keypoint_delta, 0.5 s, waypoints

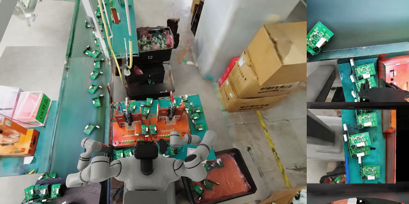R 176 1344 310, 12 99 2, -7 -2 100, 39. L -280 1336 287, 26 96 6, 0 -6 100, 36. Camera 1466, 1 88 47, 100 -1 0

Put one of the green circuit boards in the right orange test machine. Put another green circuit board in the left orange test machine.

R479517485509499504505500495 L509525479502502489510496499
